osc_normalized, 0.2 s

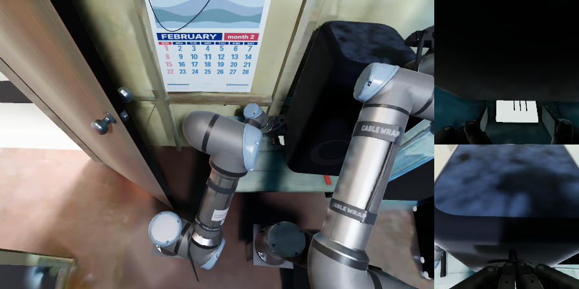R 393 -417 561, 51 2 -86, 5 -100 0, 0. L 517 -265 7, 4 -60 -80, -100 -7 0, 78. Camera -128 31 1078, 48 3 -88, 8 -100 2

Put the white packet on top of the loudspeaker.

[0.000, 0.000, 0.000, 0.000, 0.000, 0.000, 1.00, -0.002, 0.000, 0.022, 0.000, 0.000, 0.000, -0.67]
